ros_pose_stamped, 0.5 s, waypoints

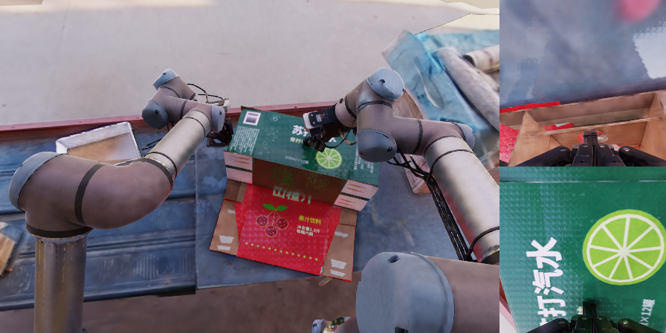R 565 -188 203, 16 39 -91, -93 36 -1, 0. L 652 30 71, -41 -63 -66, 84 -54 0, 1. Camera 60 25 995, 48 -4 -87, -8 -100 0
right_pose: {position: {x: 0.5650, y: -0.1883, z: 0.2028}, orientation: {x: -0.553, y: 0.805, z: 0.120, w: 0.179}}
right_gripper: {position: 0.0003}
left_pose: {position: {x: 0.6517, y: 0.0300, z: 0.0711}, orientation: {x: 0.801, y: 0.437, z: -0.361, w: 0.196}}
left_gripper: {position: 0.0006}

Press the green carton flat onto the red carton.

right_pose: {position: {x: 0.5631, y: -0.1881, z: 0.1988}, orientation: {x: -0.552, y: 0.806, z: 0.123, w: 0.176}}
right_gripper: {position: 0.0004}
left_pose: {position: {x: 0.6441, y: 0.0177, z: 0.0395}, orientation: {x: 0.796, y: 0.445, z: -0.358, w: 0.200}}
left_gripper: {position: 0.0000}
